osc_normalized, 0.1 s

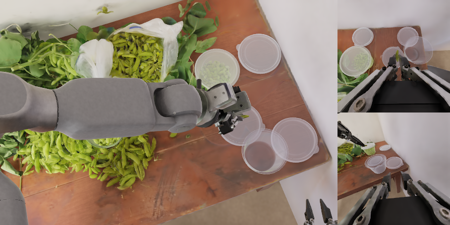R 233 -338 116, 87 0 -49, 0 -100 0, 30. L 443 -176 131, 17 -55 -82, -96 -27 -1, 10. Camera 103 6 1284, 29 -1 -96, -2 -100 0

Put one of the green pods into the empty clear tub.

[0.000, 0.000, 0.000, 0.000, 0.000, 0.000, 0.32, -0.026, -0.031, 0.001, -0.001, 0.003, -0.017, 0.86]
